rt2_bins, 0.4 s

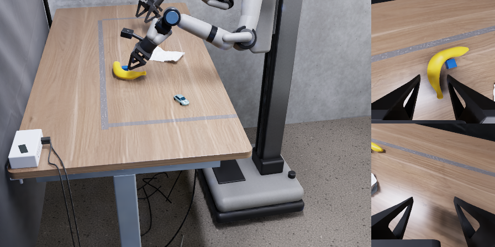R 519 -241 83, 70 25 -67, 34 -94 0, 89. L 617 225 67, 61 -19 -77, -30 -95 0, 57. Base. Camera 731 1796 806, -17 -82 -55, -98 20 0

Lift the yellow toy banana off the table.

0 128 128 128 128 128 128 3 136 128 108 131 126 127 88 128 128 128
